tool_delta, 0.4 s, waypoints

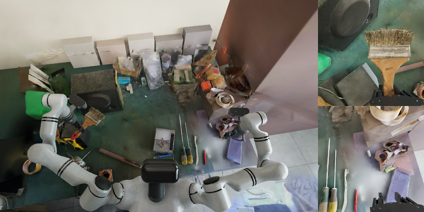R 422 1055 413, 0 99 13, 100 0 0, 35. L -425 1014 439, 2 100 3, 80 0 -59, 29. Camera 1243, 1 86 51, 100 -1 0

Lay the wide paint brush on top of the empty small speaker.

R500500500500500500501 L426442502500499488471
